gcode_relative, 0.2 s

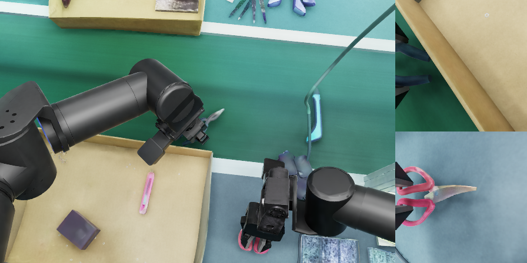R 192 -117 42, -42 5 -90, -13 -99 1, 24. L 460 54 24, 18 -14 -97, 62 78 1, 53. Camera 155 11 860, 34 4 -94, 11 -99 0

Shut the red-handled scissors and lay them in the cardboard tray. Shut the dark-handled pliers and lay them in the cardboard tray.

T1 G91 G1 X0.1 Y0.7 Z0.9 A0.0 B0.0 C0.0 S4.7
T2 G91 G1 X0.7 Y-0.2 Z1.1 A0.0 B0.0 C0.0 S32.0
